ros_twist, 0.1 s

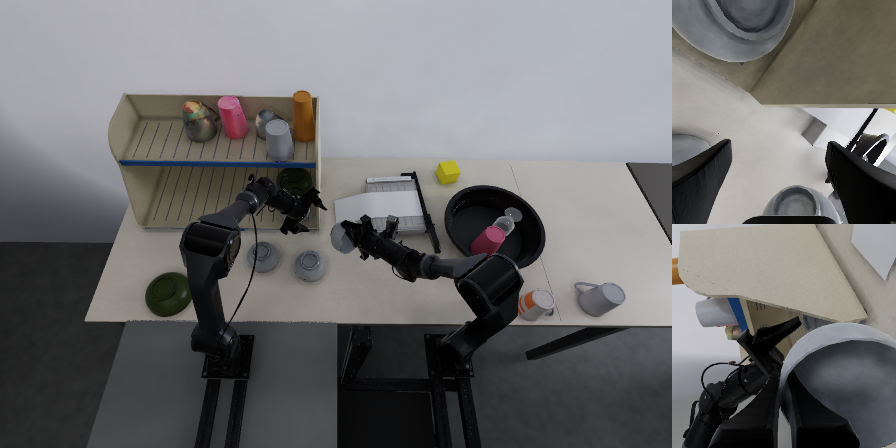R 316 -19 185, 68 70 -19, -22 -6 -97, 6. L 385 78 119, 17 -56 -81, 56 -62 55, 80. Camera -181 33 1017, 52 -2 -86, -1 -100 2

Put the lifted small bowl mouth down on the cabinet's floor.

right_twist: {linear: {x: 0.000, y: 0.000, z: 0.000}, angular: {x: 0.00, y: 0.00, z: 0.00}}
right_gripper: {position: 0.000}
left_twist: {linear: {x: -0.012, y: -0.023, z: -0.007}, angular: {x: -0.32, y: 0.39, z: 0.13}}
left_gripper: {position: 0.081}
